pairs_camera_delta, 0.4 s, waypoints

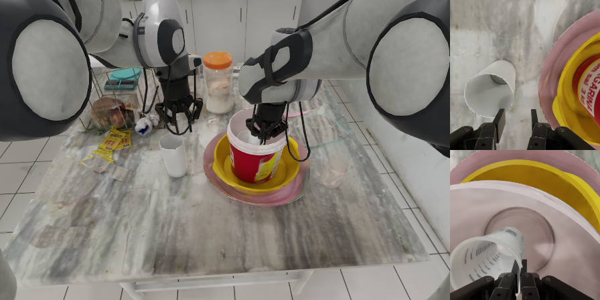R 123 -28 838, -6 70 71, 100 6 3, 5. L -126 -66 788, 7 78 63, 99 -13 5, 36. Camera 717, -1 -70 -72

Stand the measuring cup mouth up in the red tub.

R: position x=-1 y=+1 z=+3 rotation rx=-0.1 ry=+0.0 rz=+0.0 grip=-5 | L: position x=-6 y=+4 z=+6 rotation rx=+5.7 ry=+1.6 rz=+7.4 grip=-1
